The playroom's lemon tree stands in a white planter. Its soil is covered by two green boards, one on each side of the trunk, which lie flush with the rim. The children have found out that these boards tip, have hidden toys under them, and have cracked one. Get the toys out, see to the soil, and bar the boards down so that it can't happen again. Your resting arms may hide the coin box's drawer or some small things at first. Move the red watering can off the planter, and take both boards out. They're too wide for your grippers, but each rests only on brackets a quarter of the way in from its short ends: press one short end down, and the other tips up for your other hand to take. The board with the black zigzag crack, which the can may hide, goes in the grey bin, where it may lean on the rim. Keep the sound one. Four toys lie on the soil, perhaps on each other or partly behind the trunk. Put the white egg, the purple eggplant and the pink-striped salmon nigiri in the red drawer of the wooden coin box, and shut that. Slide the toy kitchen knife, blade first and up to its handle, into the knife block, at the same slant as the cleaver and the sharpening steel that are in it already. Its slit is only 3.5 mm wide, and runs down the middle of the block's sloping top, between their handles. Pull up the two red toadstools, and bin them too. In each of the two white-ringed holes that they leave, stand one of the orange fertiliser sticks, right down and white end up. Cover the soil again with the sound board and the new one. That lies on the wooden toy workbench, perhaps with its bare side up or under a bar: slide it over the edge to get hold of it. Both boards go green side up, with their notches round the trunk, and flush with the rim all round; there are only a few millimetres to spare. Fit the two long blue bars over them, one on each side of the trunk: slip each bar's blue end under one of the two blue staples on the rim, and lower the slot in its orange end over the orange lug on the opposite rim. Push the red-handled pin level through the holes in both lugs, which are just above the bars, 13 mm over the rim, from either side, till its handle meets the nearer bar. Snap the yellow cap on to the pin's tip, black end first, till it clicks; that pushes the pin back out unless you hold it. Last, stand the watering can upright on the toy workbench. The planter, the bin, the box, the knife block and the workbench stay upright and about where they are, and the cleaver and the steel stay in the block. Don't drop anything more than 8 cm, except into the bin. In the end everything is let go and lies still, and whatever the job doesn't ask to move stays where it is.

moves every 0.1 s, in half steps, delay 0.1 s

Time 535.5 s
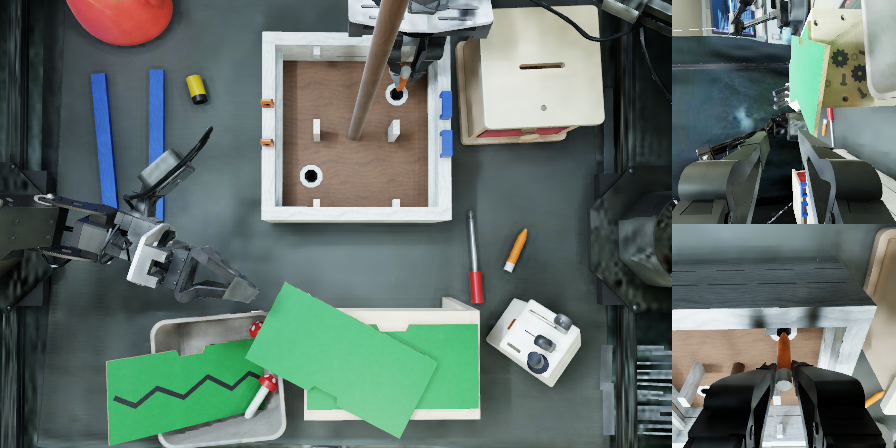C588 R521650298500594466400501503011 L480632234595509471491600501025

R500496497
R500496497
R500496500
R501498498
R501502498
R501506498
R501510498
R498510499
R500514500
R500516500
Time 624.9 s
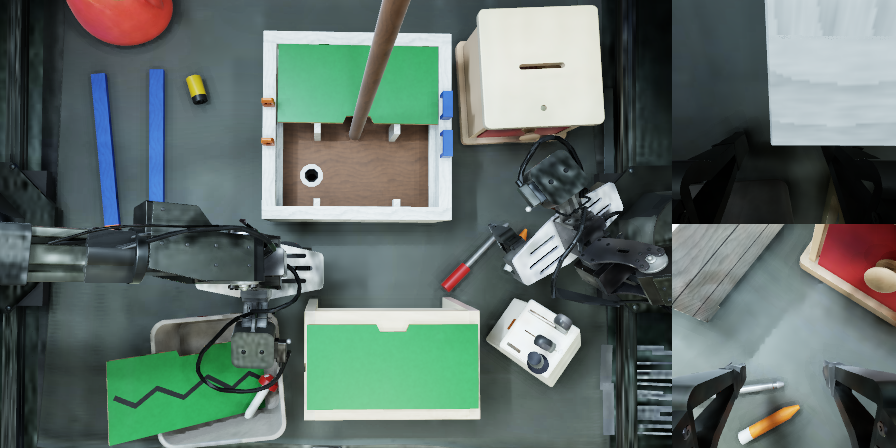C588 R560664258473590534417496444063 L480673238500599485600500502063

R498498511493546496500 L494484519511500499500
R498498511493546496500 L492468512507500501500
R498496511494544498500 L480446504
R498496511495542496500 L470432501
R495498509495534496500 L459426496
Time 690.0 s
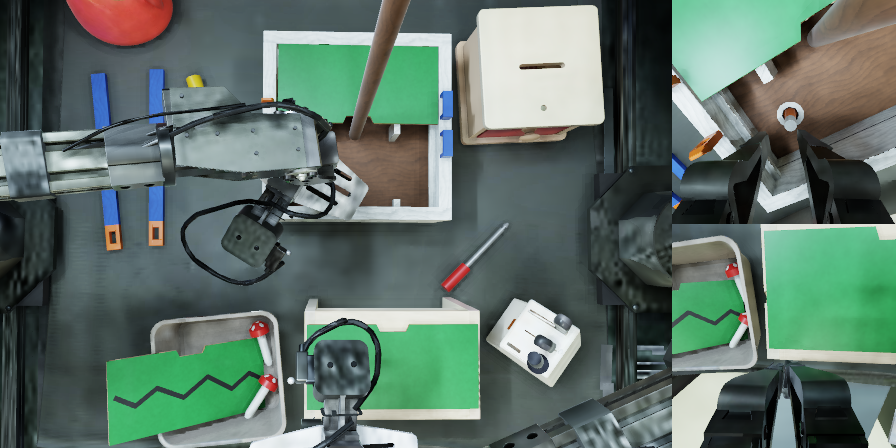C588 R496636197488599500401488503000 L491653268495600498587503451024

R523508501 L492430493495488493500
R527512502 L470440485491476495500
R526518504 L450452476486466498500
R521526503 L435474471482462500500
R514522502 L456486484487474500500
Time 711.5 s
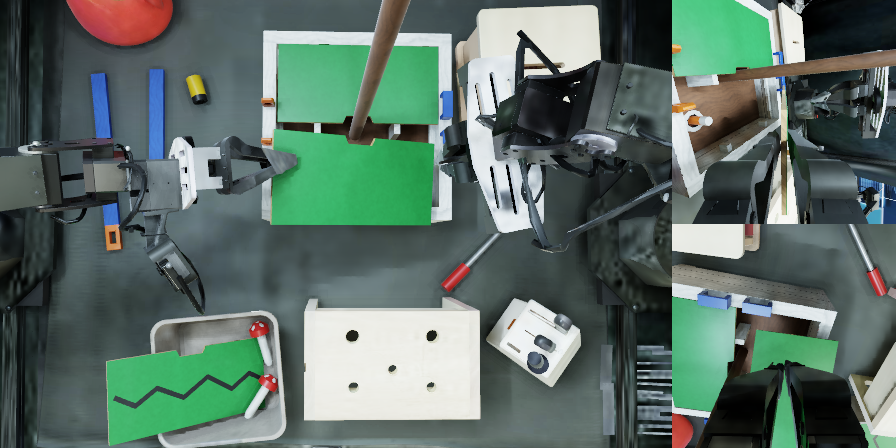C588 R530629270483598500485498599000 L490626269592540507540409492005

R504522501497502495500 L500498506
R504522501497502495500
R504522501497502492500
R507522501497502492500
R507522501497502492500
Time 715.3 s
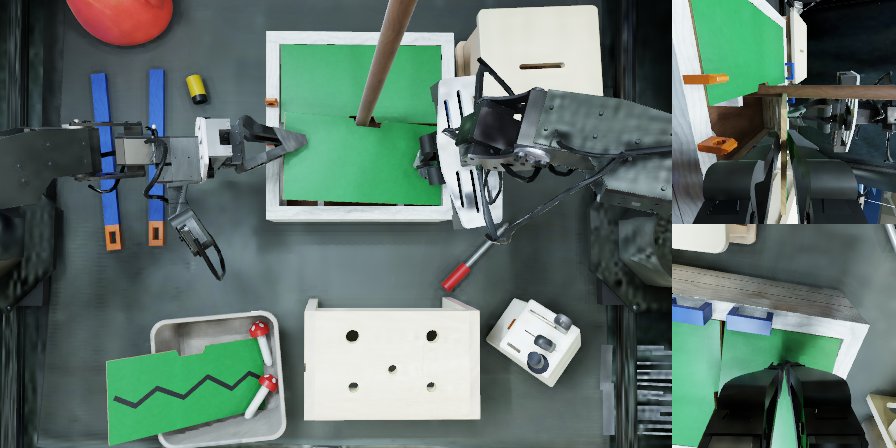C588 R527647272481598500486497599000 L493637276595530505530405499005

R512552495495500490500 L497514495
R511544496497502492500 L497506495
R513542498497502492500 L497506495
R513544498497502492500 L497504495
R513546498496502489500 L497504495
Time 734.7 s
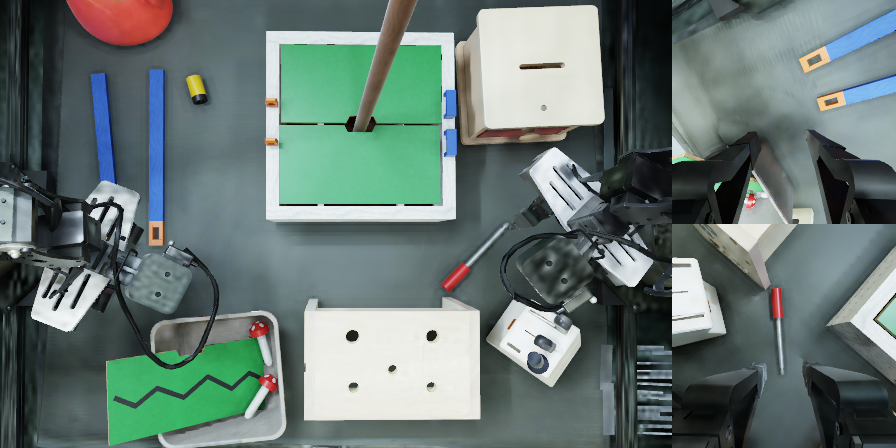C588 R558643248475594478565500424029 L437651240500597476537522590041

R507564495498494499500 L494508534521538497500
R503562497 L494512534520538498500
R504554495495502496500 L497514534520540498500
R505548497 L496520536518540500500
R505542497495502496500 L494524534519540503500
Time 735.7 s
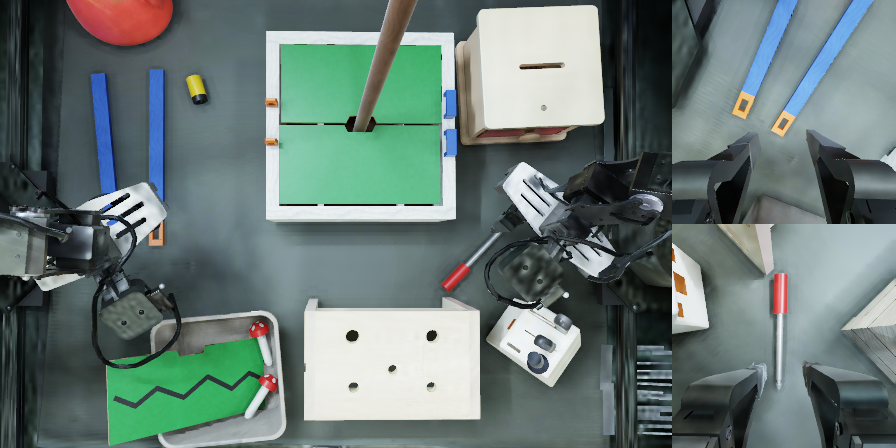C588 R558660248474594477570502429029 L438655254499600506586498552041

R508522497497504495500 L497520529518540507500
R508522497495504496500 L496520526516538509500
R508518497495502496500 L493516520512526508500
R508516497497502495500 L494514516509522508500
R510516498497504495500 L493514515509522508500
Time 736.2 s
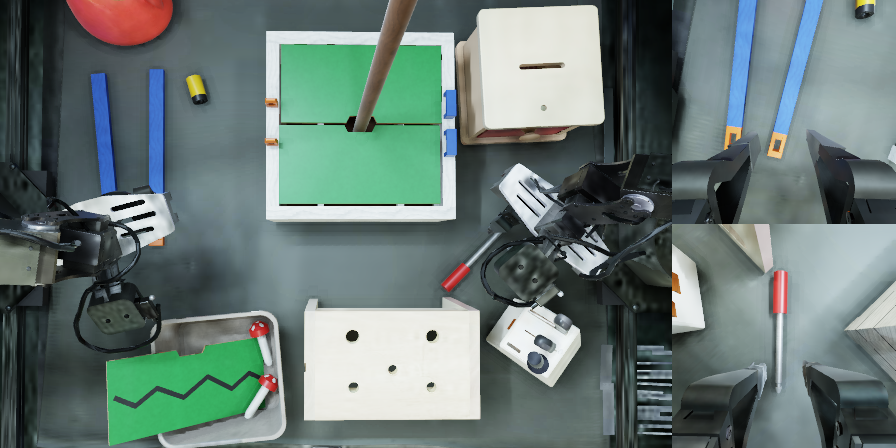C588 R558662248474594477570502429029 L439658259500598518597496526041

R510518498498504496500 L493514515509522508500
R510516498498504496500 L492512512508518507500
R508514497 L492512512508518507500
R508512497497504495500 L494512513509520508500
R508512497497502495500 L494512510508518507500
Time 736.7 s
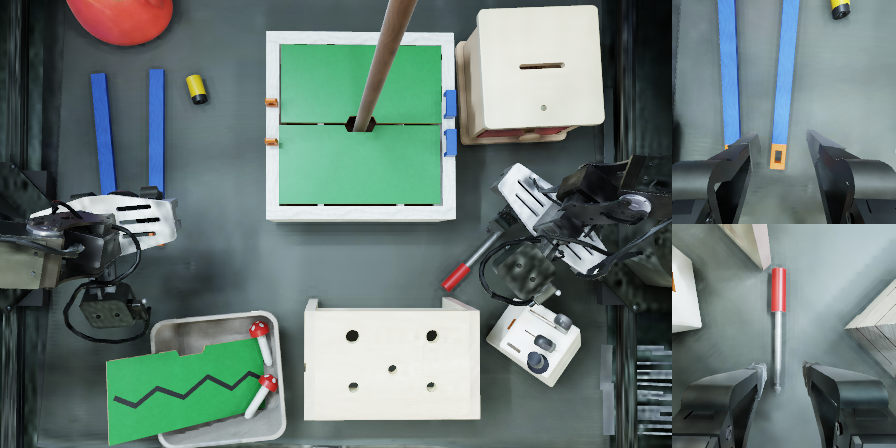C588 R558663248474594478570502428029 L440658261501597523600497509041

R510510495495502496500 L492510509505510507500
R508510497495502496500 L489510507503502505500
R508510497497504495500 L489510504
R510510498497504495500 L489510504
R510510498 L487510502
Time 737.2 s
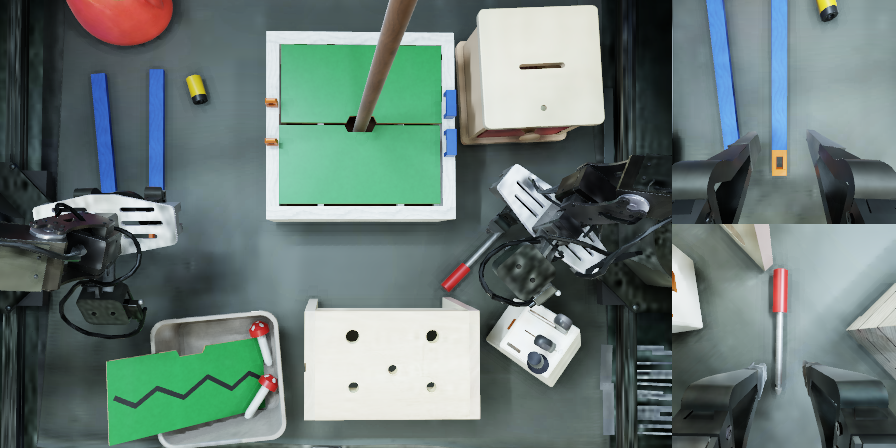C588 R558663248474594477570502429029 L440659262501597526600498503041

R510508498498504496500 L487510502
R508508497498504496500 L487510502
R508510497 L489508501
R508510497495504496500 L487508502
R508510497495504496500 L487508502
R510510498497504495500 L487508502
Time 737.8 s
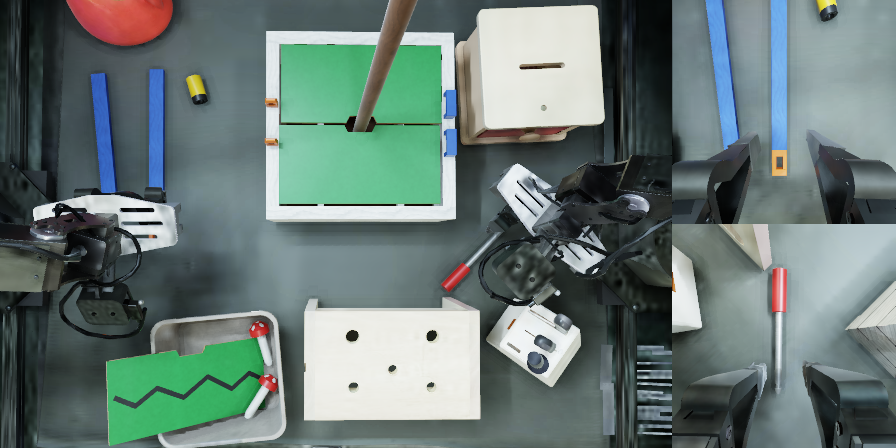C588 R558663248474594477570502429029 L440659262501597526600498502041

R510510498497502495500 L487508502
R510510498 L487508502
R510510498 L487508502
R508508499498504496500 L487508502
R507508498 L487508502
R507508498 L513490500499498504500
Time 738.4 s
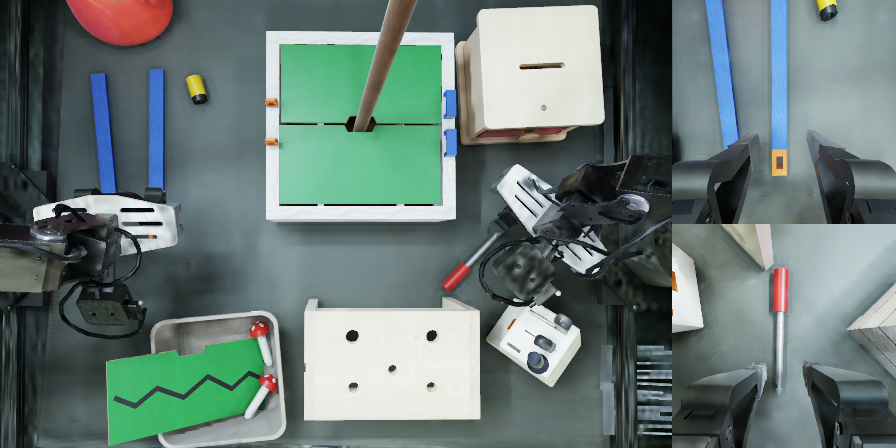C588 R558663248474594477570502429029 L440659262501597526600498502041

R507508498 L538468496496500505500
R507508498497504497500 L573440492492500501500
R510508498497504497500 L593424490490498499500
R510510498497504495500 L602416492489496498500
R507508498498504496500 L602416492489496498500
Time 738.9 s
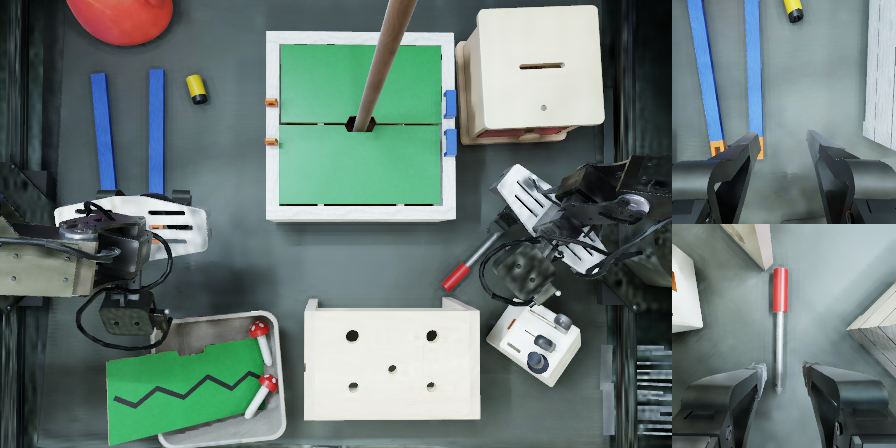C588 R558663248474594477570502429029 L452649260499598522600501501041

R507508498 L591430507486496498500
R507508498497504497500 L582446521483496498500
R508508497495504496500 L572456530483496498500
R508508497497504495500 L563472546479496497500
R508508497497502495500 L556486558476498498500
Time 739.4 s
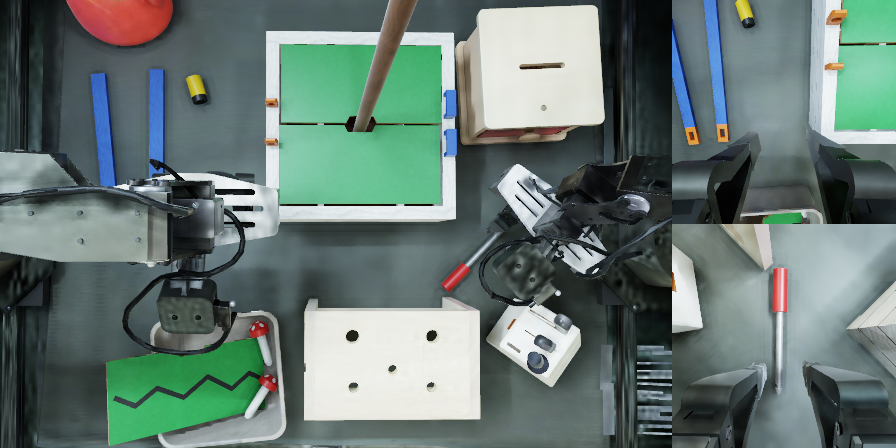C588 R558663248474594477570502429029 L470638262499599511600501501041

R507508498 L536492550481496497500
R507508498 L529494549481496497500
R507508498 L531494547481498497500
R507508498 L528500550481498497500
R507508498 L525502548484496497500
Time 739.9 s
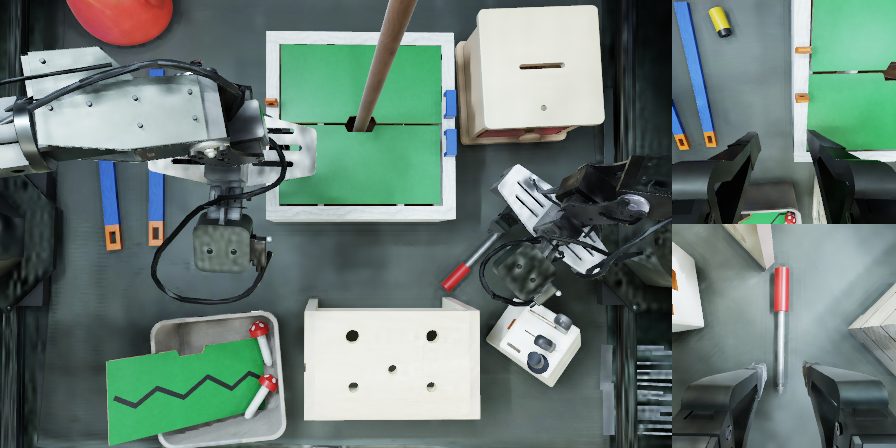C588 R558663248475594477570501429029 L478638272498600496600502500041

R507508498 L518510531490496497500
R507508498 L513512519494498495500
R504508498 L508514509
R507508498 L503514508
R506506500 L499516507
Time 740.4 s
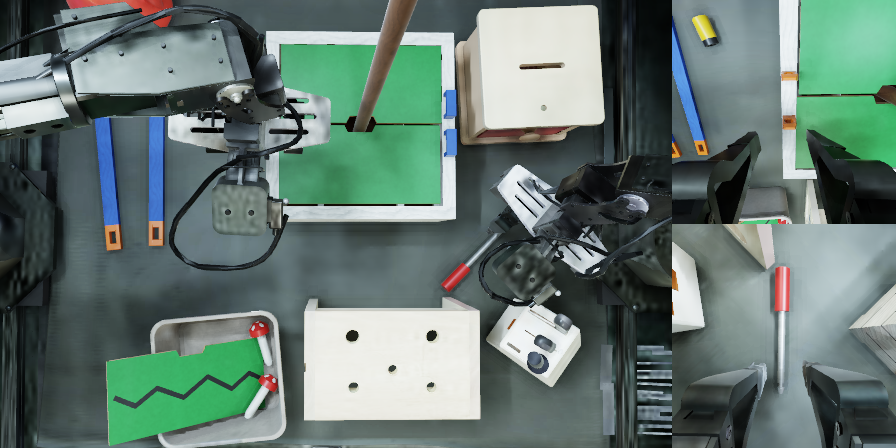C588 R558663247475594477570501429029 L481642277499600491600501500041

R506506500 L496514507
R506506500 L498512506
R504506498 L498510506
R506506500 L495508506
R504504498 L495508506
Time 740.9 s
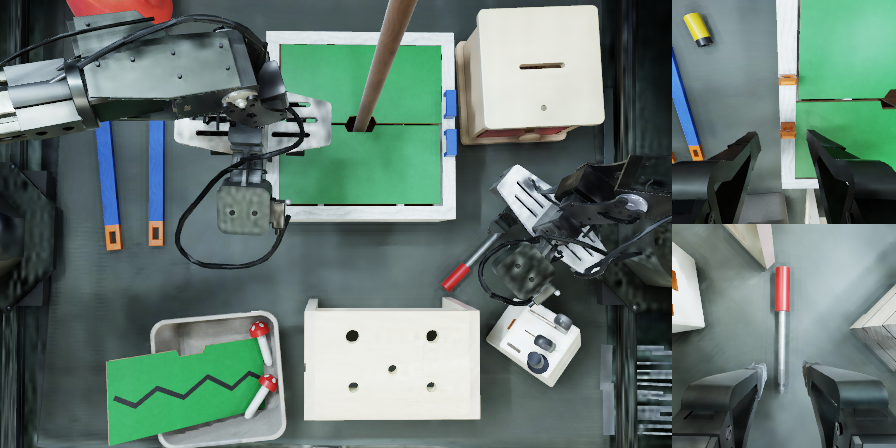C588 R558664247475594476570501428029 L481646277500600491600501500041

R503504500 L498508506
R504504498 L498508506
R503504500 L498504506
R504504498 L498500506
R504504498 L498496506
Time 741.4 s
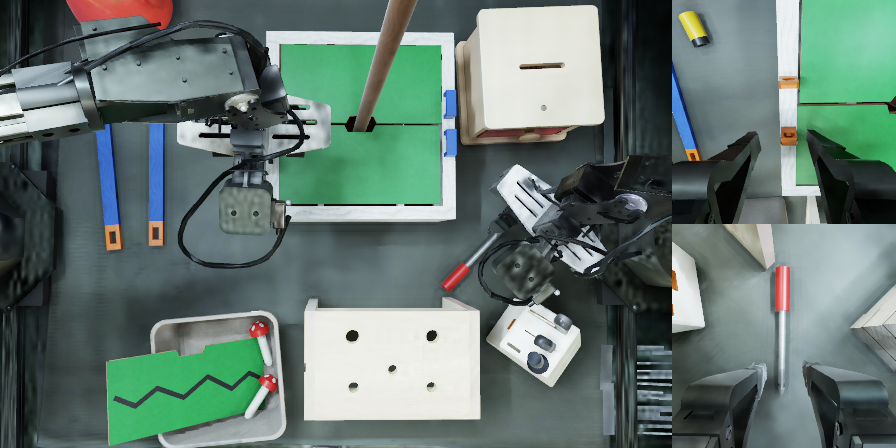C588 R558664247475594476570500428029 L481648277500600491600501500041

R503504500 L498496506
R503504500 L496496507
R504504498 L498496506
R504504498 L498496506
R504504498 L498496506
R506504500 L496496507
R503504500 L496496507
R503504500 L496494505
R503504500 L497494503
L497494503
L497494503
L497494503
L499494502
L500494503
L499492504
L499492504
L499494504
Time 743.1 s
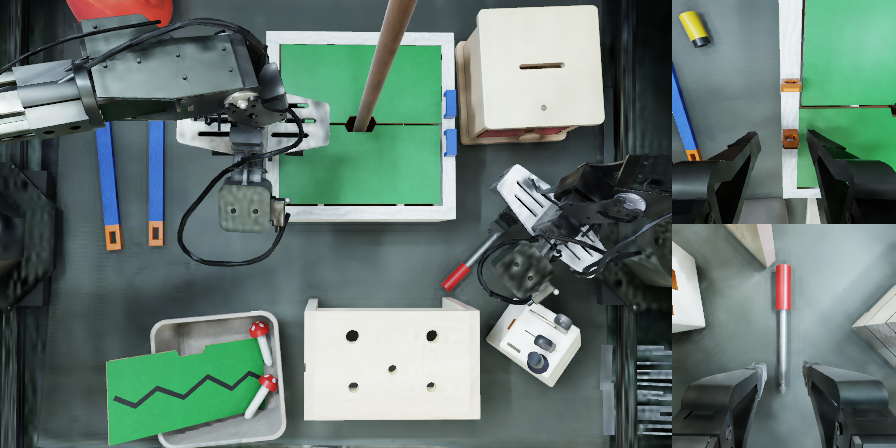C588 R559664247476594476569499428029 L481648277499599490600501501041

L500492503
L500494503
L500494503
L500492503
L495488503
L489482504
L485484503
L485490503
L486496498
L484498500
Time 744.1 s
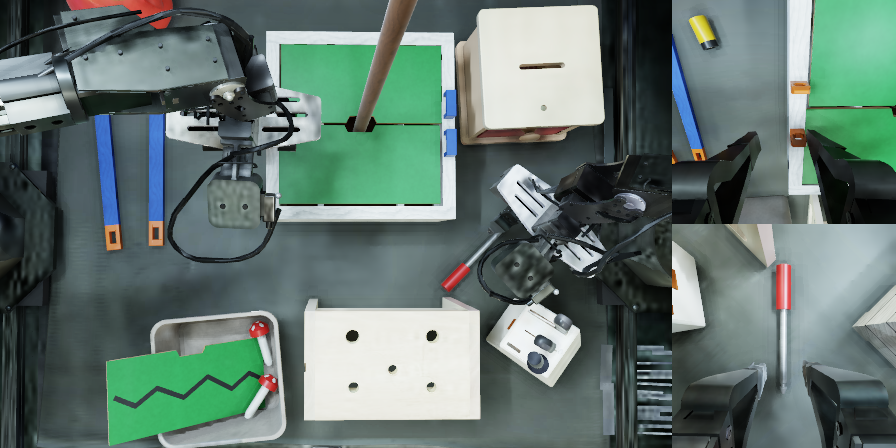C588 R559664247476594476569499428029 L479647278501600490600500501042

L481498497
L479498497
L477498499
L474498499
L470500498498500506500
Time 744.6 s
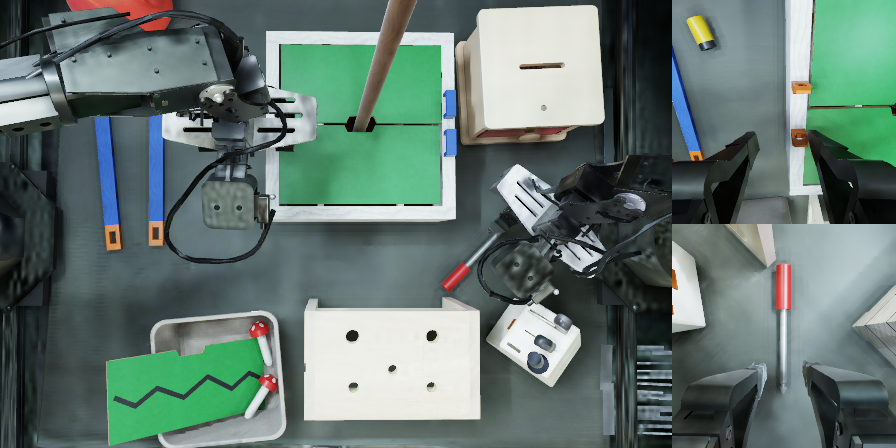C588 R559664247476594476569499428029 L479647278503600491600497501044

L469502497499500507500
L473502498499498507500
L476500498499498507500
L479500497499500507500
L479500497499500507500
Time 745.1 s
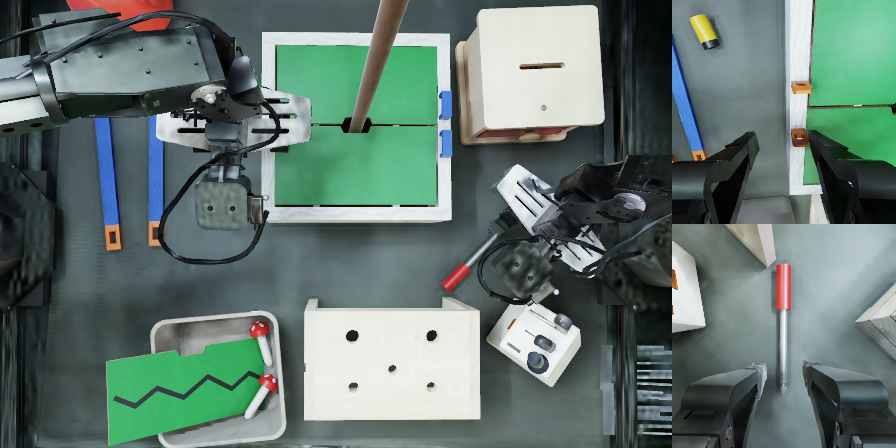C588 R559664247476594476569499428029 L477647278503599490600497501044

L479500497499498507500
L479500497499498507500
L477500499499498507500
L479500497499500507500
L479500497499500507500
L479500497499498507500
L479500497499498507500
L479500497499500507500
L479500497499500507500
L479500497499498507500
L473500498499498507500
L470500498499500507500
L464502498499500507500
L464500498498498506500
L465502501499498507500
L466500500499498507500
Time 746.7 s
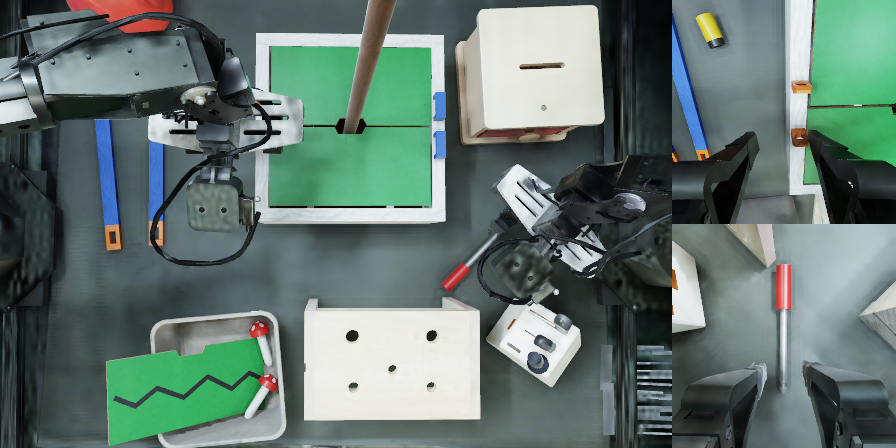C588 R559664247476594476569499428029 L475647277503599490600497501044

L470502501500498506500
L473502501499500507500
L476500503499500507500
L476502503499498507500
L476502503499498507500
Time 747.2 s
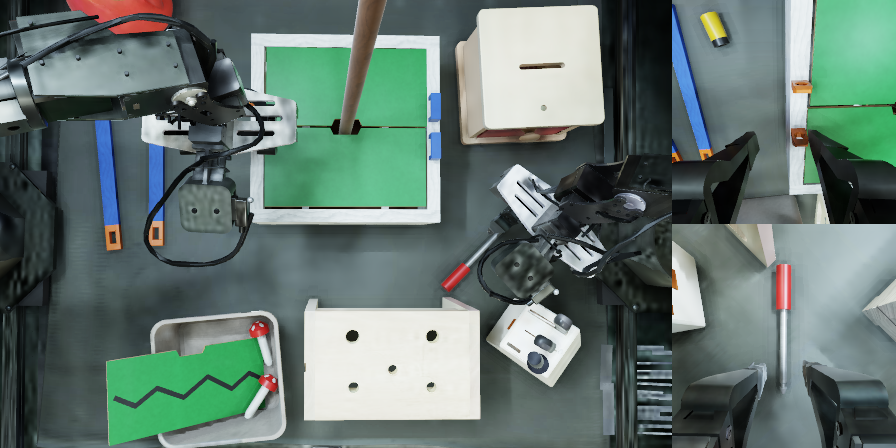C588 R559664247476594476569499428029 L474647277503599490600497501044

L475502502499498507500
L486500504499498507500
L496500502499498507500
L502496501499498507500
L507494501499498507500
L507484501
L506476500
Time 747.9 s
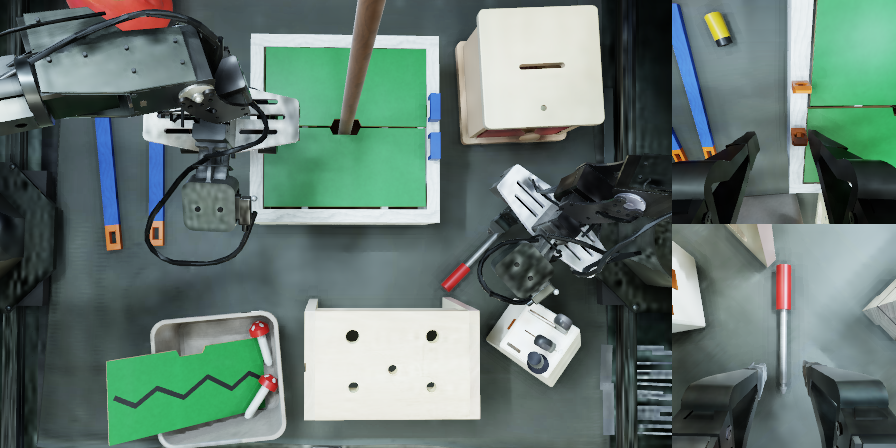C588 R559664247476594476569499428029 L474646277500599489600500501043

L504474498
L505474497
L505474497
L507474498
L505476497
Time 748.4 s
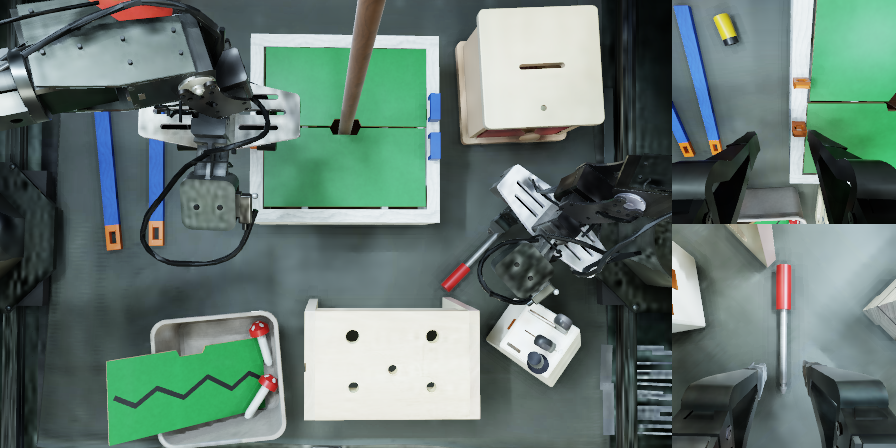C588 R559664247476594476569499428029 L474642277499599489600502501043

L505478497
L505478497
L507480498
L507480498
L507480498
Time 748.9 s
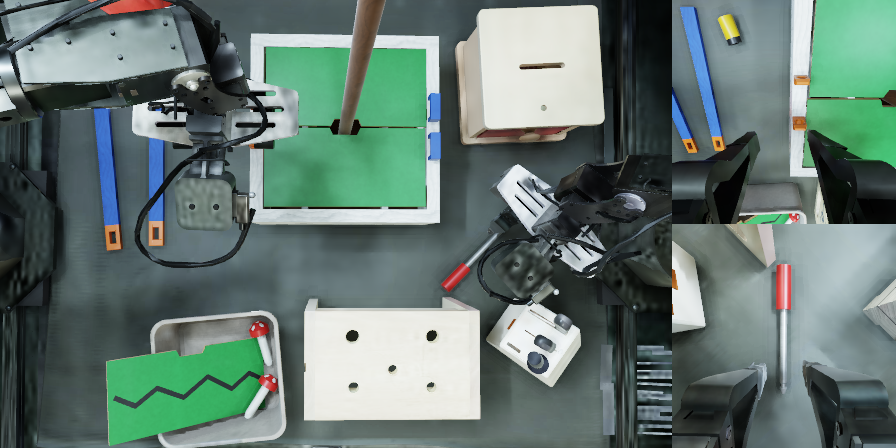C588 R559664247476594476569499428029 L473639277499599489600502502043

L507484498
L505488497
L507488498
L507490498
L507492498
L507490498
L507490498
L507490498
L507492498
L508492497
L507492498
L507492498
L507492498
L480484486510502498500
L457476476517502496500
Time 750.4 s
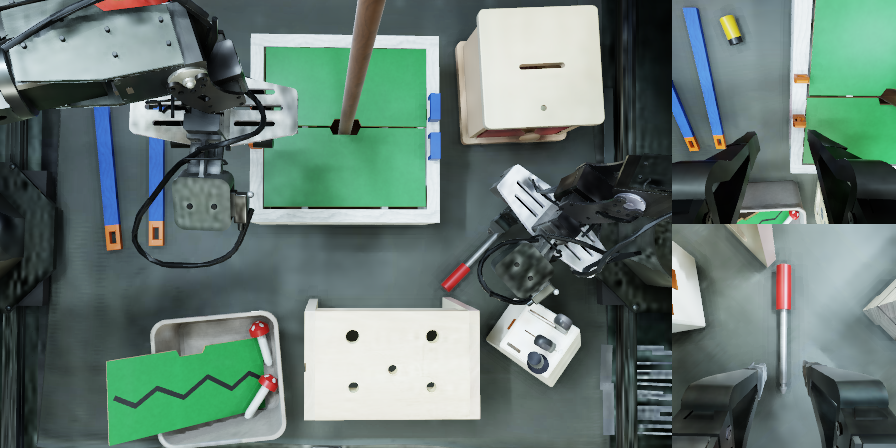C588 R559664247476594476569499428029 L473638277499599490600501502043

L439498466520504498500
L434526467520504501500
L431544470520504501500
L456532481514502502500
L459538480513502500500
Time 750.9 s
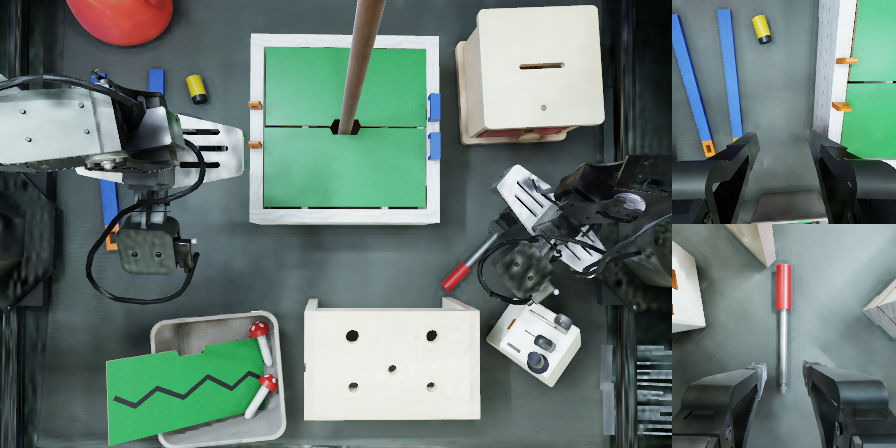C588 R559664247476594476569499428029 L461639272501600504600499501043

L452548480514502502500
L450552476516504500500
L448554474517504502500
L444556476519504503500
L446554477516504503500
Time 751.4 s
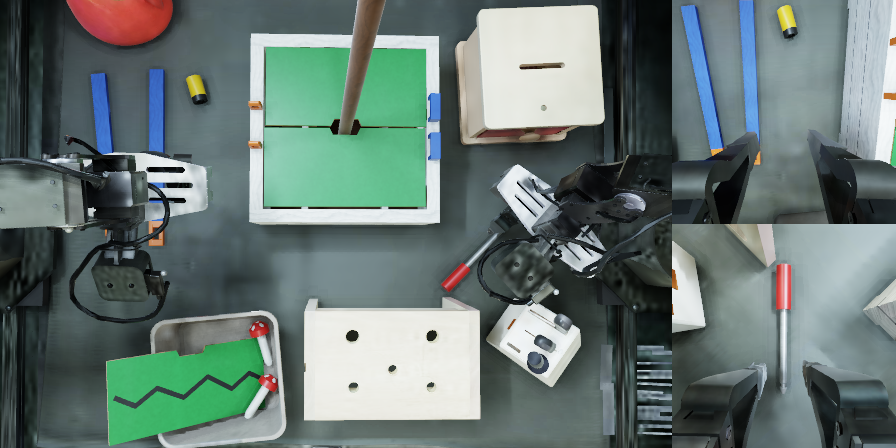C588 R559664247476594476569499428029 L450648267501599515600499501043

L452548480513504503500
L459542486513504503500
L465540489510504503500
L472538492507504504500
L478536495507502504500
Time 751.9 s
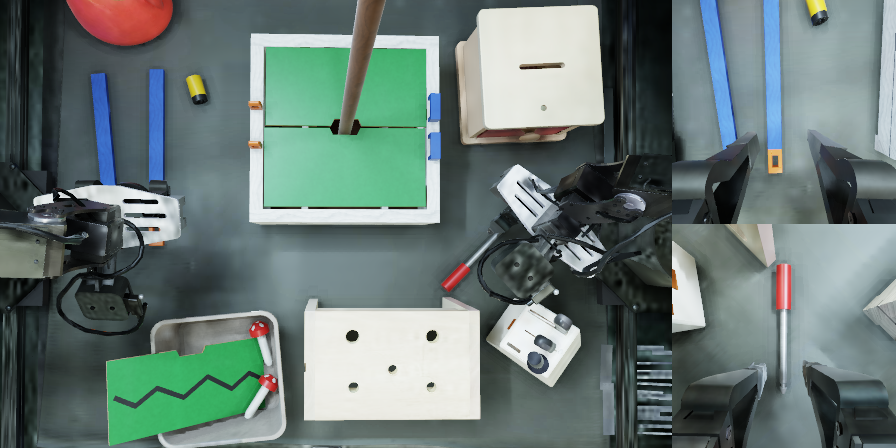C588 R559664247476594476569499428029 L442657263501597523600499500043

L484532500506502502500
L489530501505504504500
L490528502503502505500
L492526503502502504500
L492524503
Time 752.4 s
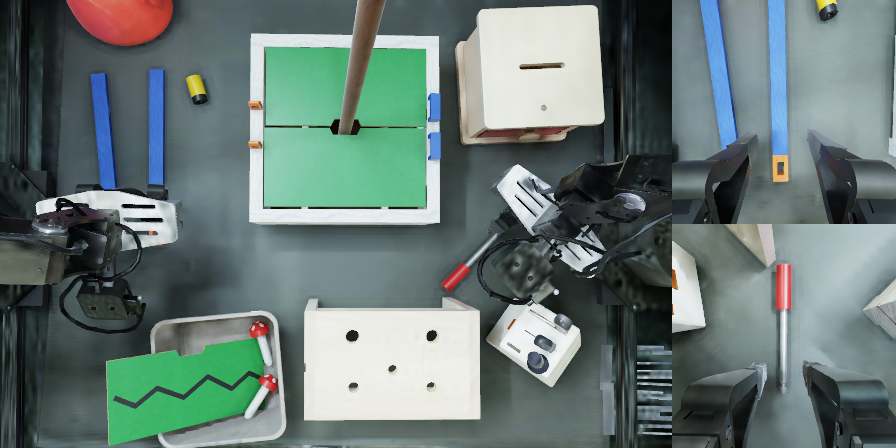C588 R559664247476594476569499428029 L440661263502597525600498500043

L492524503500502506500
L492522503502500507500
L490522505502500507500
L491522508
L492522506
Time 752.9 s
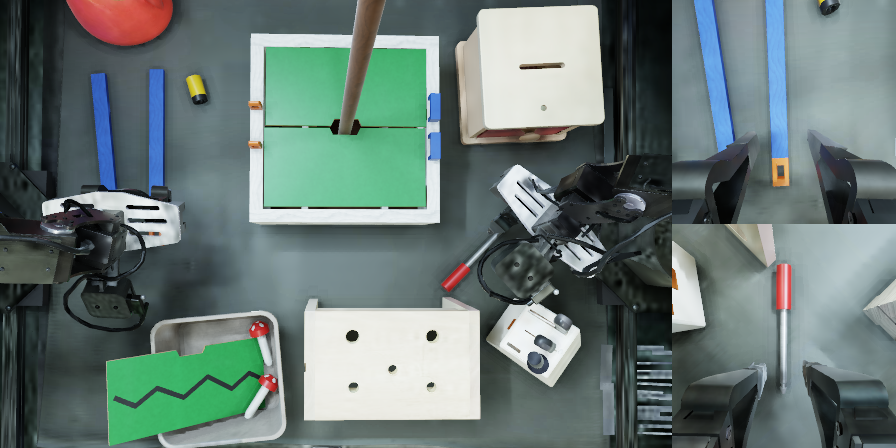C588 R559664247476594476569499428029 L440664263502597525600498499043

L489518507
L489514504
L490512505
L490512505
L492512503
L492512503
L490510505
L490510505
L492510503
L492510503
L492510503
L492510503
L492510503
R501510498500500500511 L485522508
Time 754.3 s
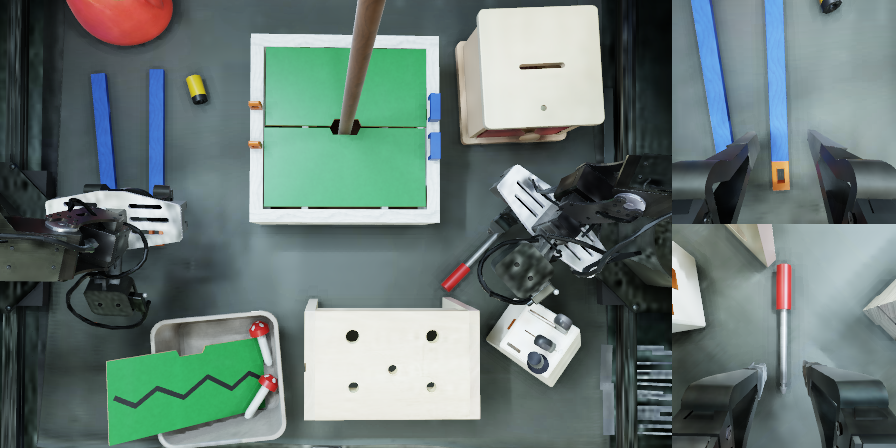C588 R559664247476594476569499428029 L440665264502597525600498499043

R500518500502500501511 L482534511
R501518498500500500506 L484528510500498503500
R504518498 L488524508
R503520497 L492522506
R504522498 L493522505502496504500
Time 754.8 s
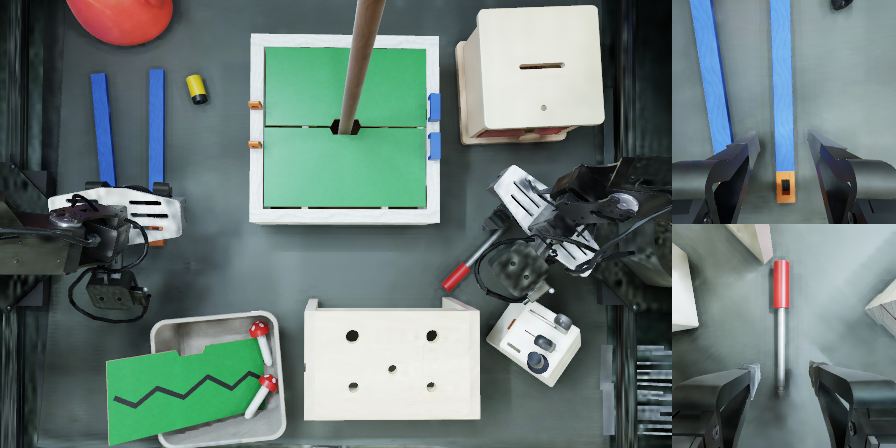C588 R558667248475594477569500428040 L439669265502597525600499499043

R503518497 L493520505
R504516498 L495516503
R503514497 L495514503
R505516497 L495514503
R504514498 L493514505
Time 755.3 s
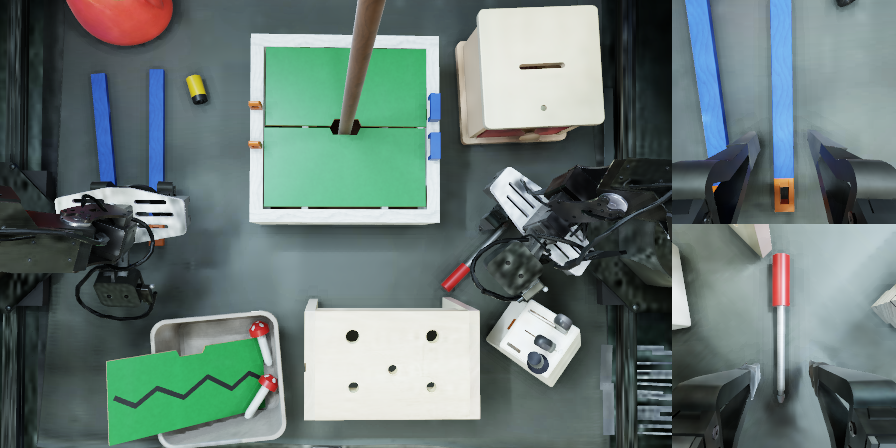C588 R558670248475594477569500428040 L439671266501597526600499501043

R504514498 L495514503
R504514498 L497512503500498503500
R505510497 L496510502
R505506497 L496506502
R505504497 L497504503
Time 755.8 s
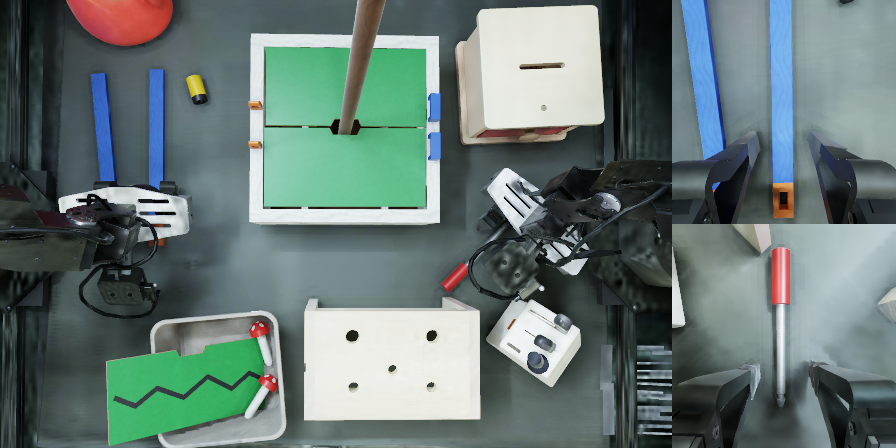C588 R558672248475594477569500428040 L439673266500597526600500501043

R504504498 L497504503
R504502498 L497504503
R504502498 L497504500
R504502498 L499504502
R505502497 L497504500
R504502498 L497504500
R505502497 L497504500
R504502498 L499504502
R505502497 L499504502
R504502498 L499504502
R505504497498500499460 L499506502502498501460
R504506498498500499460 L499506502502498501460
R504506498498500499475 L497506500500500500472
R504504498500500497494 L498504499500500500481
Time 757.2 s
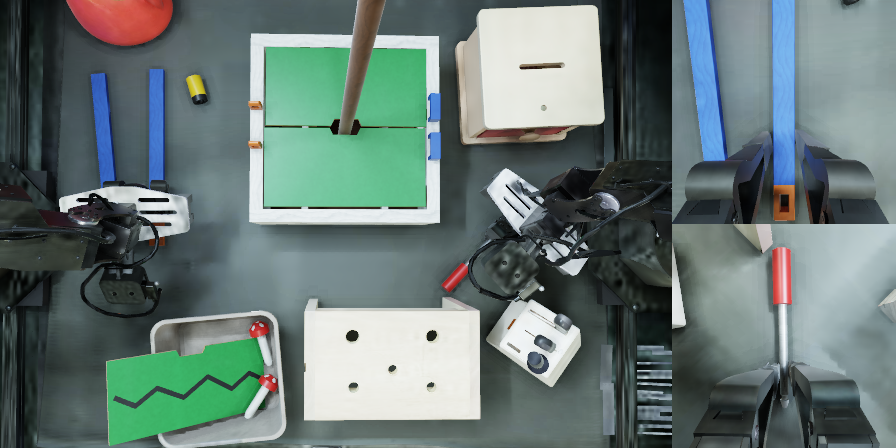C588 R558673247475594476569500428007 L439673266500596526600500502020

R506504500501500498494 L497504500499500502481
R506504500501500498494 L497504500499500502481
R503504500 L497504500
R504504498 L497504500
R506504500 L497504500
R504504498 L497504500
R504504498
R504504498
R507504498
R504504498
R504504498 L497504500
R504502498 L503476500
R506504500 L508448499
R507504498 L518426497500488500490
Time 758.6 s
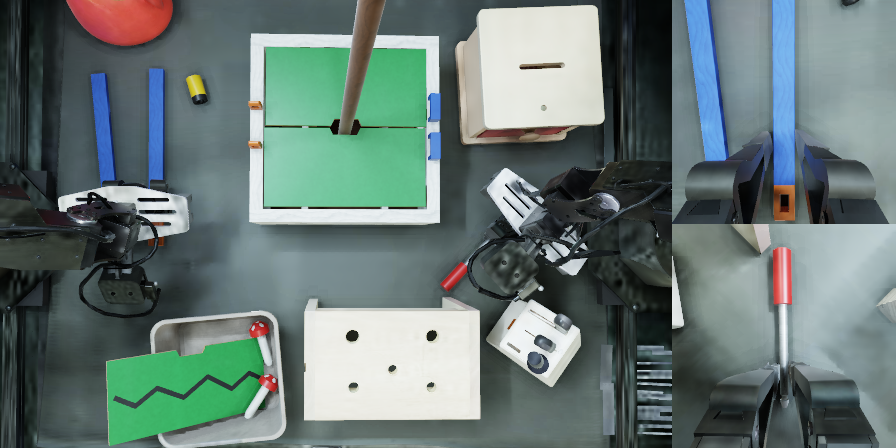C588 R558673248475594477569501428007 L439671266499597526600500502020

R504502498 L524420497501476498490
R506504500 L525430495501464498490
R504504498 L524440494500458497490
R504502498 L522448493500456497490
R504502498 L522454493501454498490
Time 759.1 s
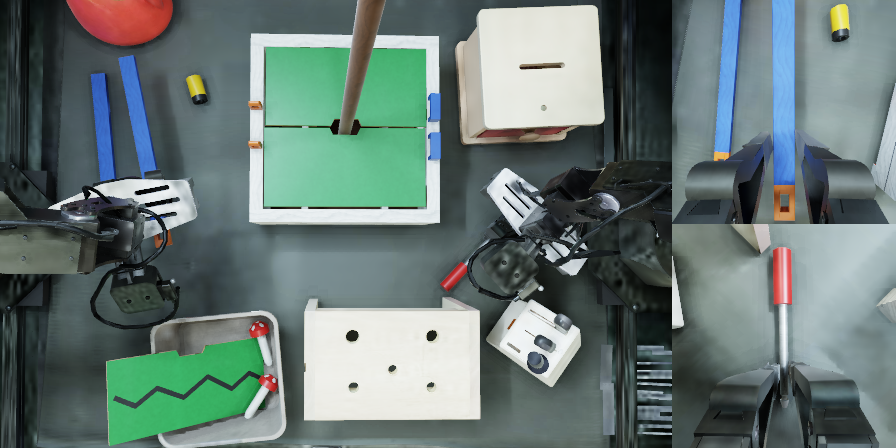C588 R558673248475594477569501428007 L443657266493597525597500525020

R504502498 L521458494501454498490
R504504498 L520460496501454498490
R504504498 L520460496501454498490
R504502498 L520462496500454500490
R506504500 L520462496501454498490
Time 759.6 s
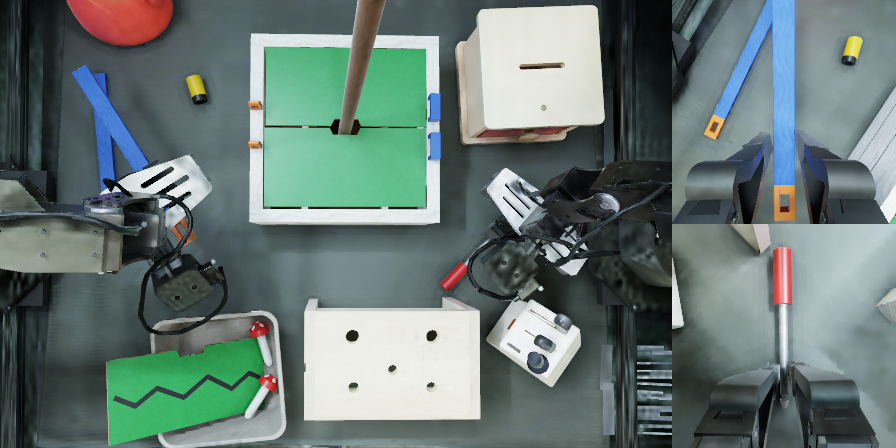C588 R558673248475594477569501428007 L447649265485596522582499558020

R504504498 L520464496501454498490
R504504498 L517466496501454498490
R504502498 L518466497501454498490
R506504500 L515468497501454498490
R506504500 L515468497501454498490
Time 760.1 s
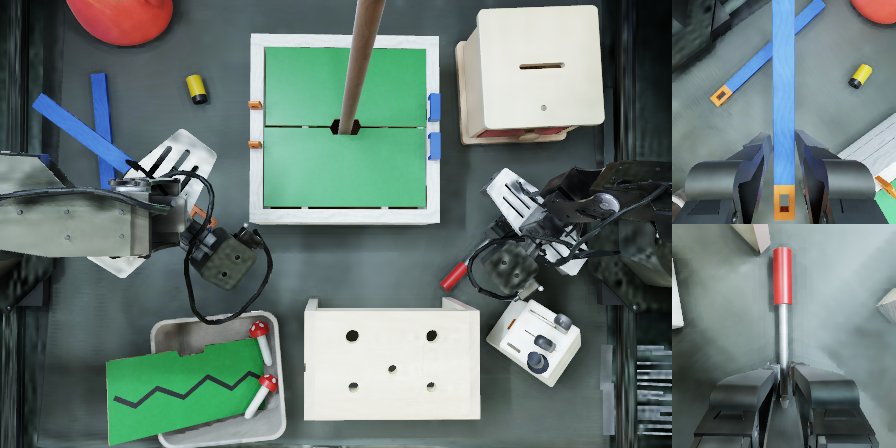C588 R558673248475594477569501428007 L449642264478596516555499583020

R506504500 L515472497500454497490
R506504500 L514472496501454498490
R504502498 L514474496501454498490
R504502498 L513474498501456498490
R504504498 L513476498501454498490
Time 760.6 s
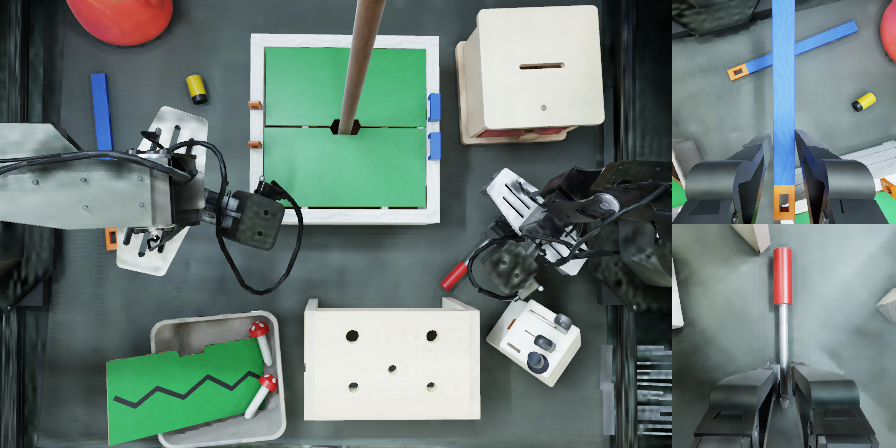C588 R558673248475594477569501428007 L451637263474596508522498598020

R507504498 L511478499501454498490
R506504500 L510480498503454497490
R504504498 L510480498503454497490
R504502498 L510484498501454498490
R506504500 L508484499500454497490
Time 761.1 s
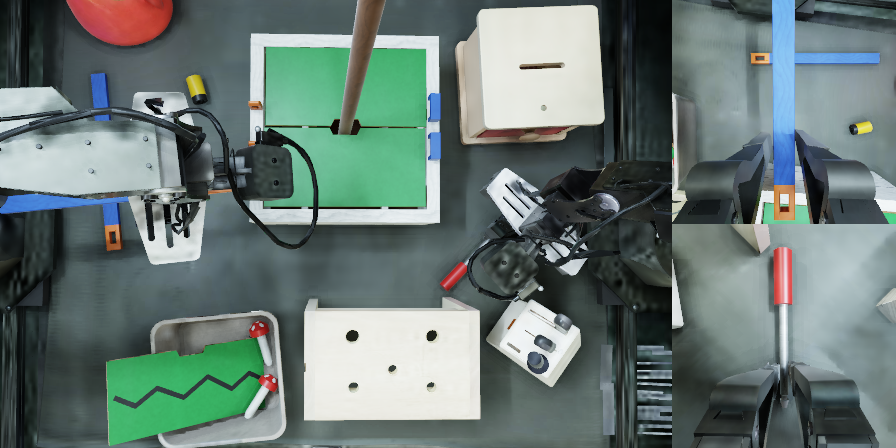C588 R558673248475594477569501428007 L453634263473596499485497599020

R507504498 L508486499501454498490
R506504500 L508488499503454497490
R504504498 L507490498501456498490
R504504498 L506490500501456498490
R506504500 L506490500503454497490
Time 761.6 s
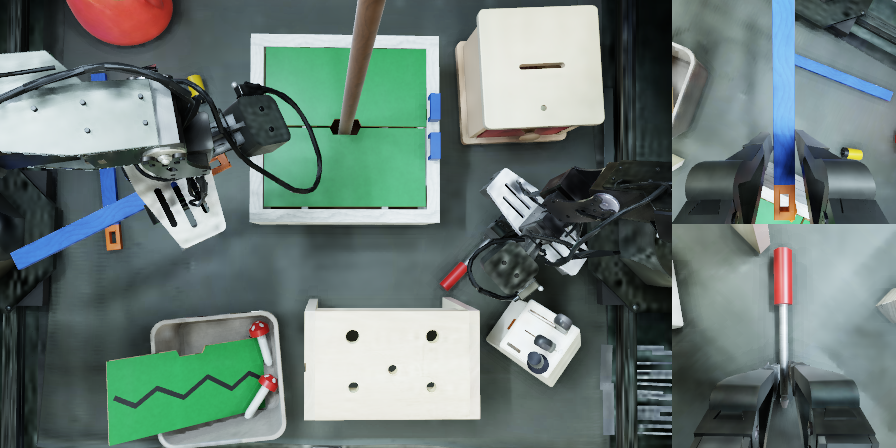C588 R558673248475594477569501428007 L453633262474596490451496587020

R504502498 L506490500503454497490
R506504500 L504490498501454496490
R507504498 L501492498500454497490
R506504500 L500492500501454498490
R504504498 L497494500501456498490
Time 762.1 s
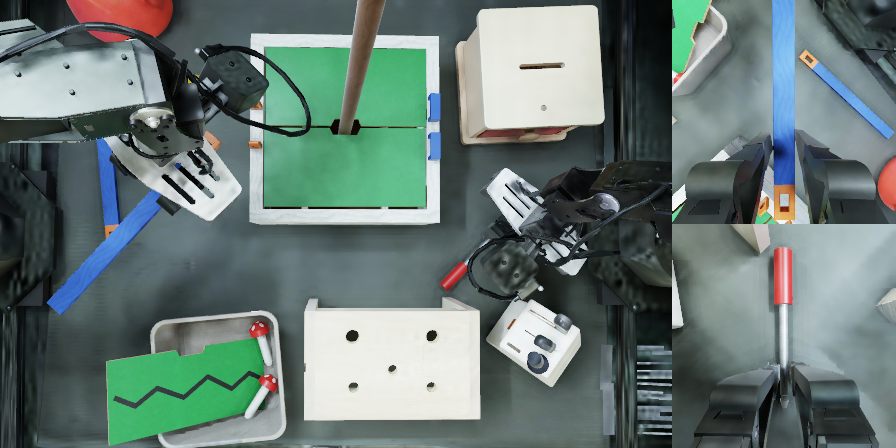C588 R558673248475594477569501428007 L454632262479596482423495563020

R504504498 L498494499501454498490
R506504500 L498494499501454498490
R506504500 L500494497501454498490
R506504500 L500494497501454498490
R506504500 L501494498501454498490
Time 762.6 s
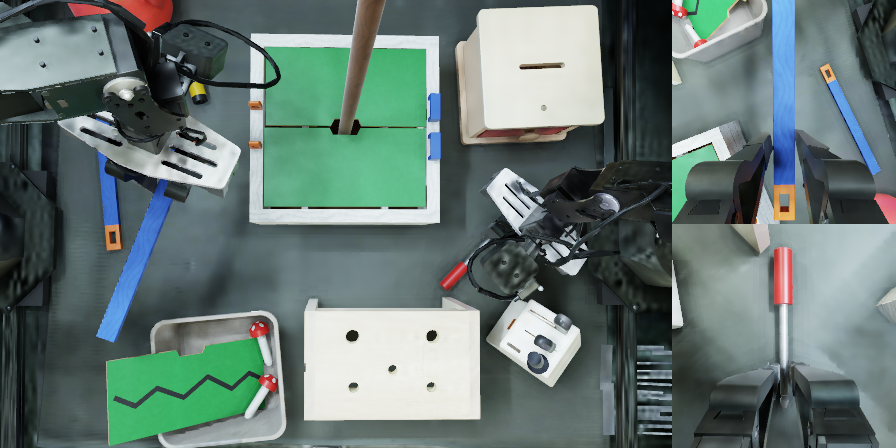C588 R558673248475594477569501428007 L454632262486596476405494532020

R504502498 L504496498501454498490
R504502498 L505496497501456498490
R504502498 L505498497502456501490
R504502498 L508498497502454501490
R504504498 L511498496501454498490
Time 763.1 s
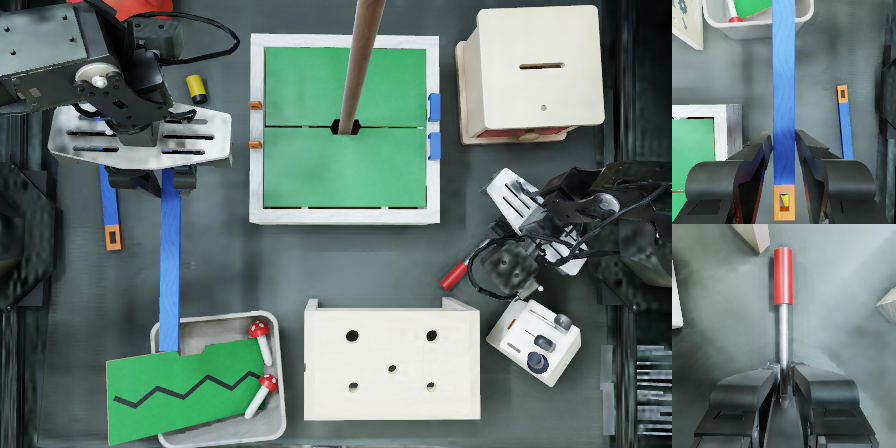C588 R558673248475594477569501428007 L456633262495596474400493496020

R504502498 L513498498501454498490
R504502498 L514498496501454498490
R504502498 L514498496500454500490
R504504498 L517498496501456498490
R504504498 L518500494501456498490
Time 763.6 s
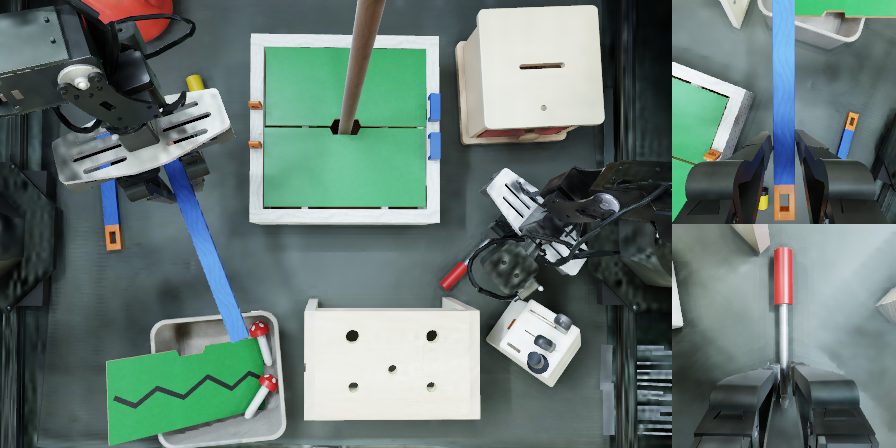C588 R558673248475594477569501428007 L459633261504596474409493459020

R504502498 L519500493500456500490
R504502498 L519500490500456500490
R504502498 L520500488501458498490
R504504498 L519500487501458498490
R504504498 L519500487501458498490
